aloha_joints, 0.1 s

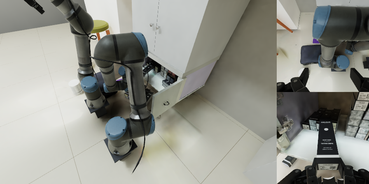R joints -20 -119 -128 19 50 36, 482 220 243, 79 25 -56, 30 -95 0, 46. L joints 86 -79 -43 -177 87 176, -70 357 790, 50 0 -87, 0 -100 0, 87. Camera -76 -530 938, 39 58 -71, 83 -56 0
[1.505, -1.372, -0.749, -3.085, 1.525, 3.077, 0.99, -0.349, -2.082, -2.239, 0.333, 0.879, 0.630, 0.52]

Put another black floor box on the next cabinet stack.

[1.505, -1.372, -0.749, -3.085, 1.525, 3.077, 0.99, -0.384, -2.148, -2.102, 0.265, 0.862, 0.639, 0.06]
